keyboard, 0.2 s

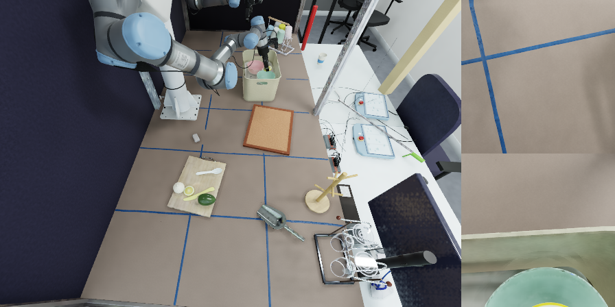R 257 812 1272, 34 94 -3, -7 0 -100, 59. L 143 720 1778, 0 100 0, -27 0 -96, 87. Camera 1037, 0 83 56, 100 0 0

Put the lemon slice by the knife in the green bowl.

R> f10 s1 x14
